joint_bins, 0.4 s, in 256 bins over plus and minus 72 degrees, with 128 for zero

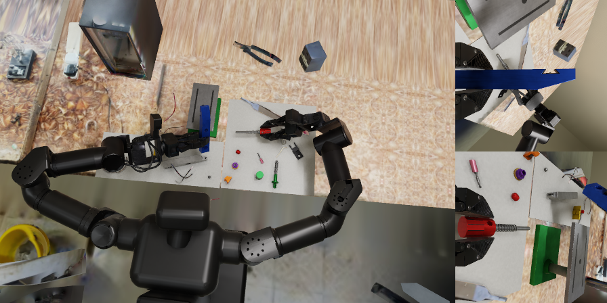R joints -90 -64 99 -77 -53 -11 75, 479 -237 67, -6 79 -61, 99 11 5, 29. L joints 68 108 64 -143 123 3 10, 384 -10 181, 41 -85 -33, -63 -53 57, 26. Camera -20 -146 1445, 28 3 -96, 13 -99 0

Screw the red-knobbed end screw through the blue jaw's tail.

123 126 127 123 132 129 129 0 128 128 128 128 128 128 128 0
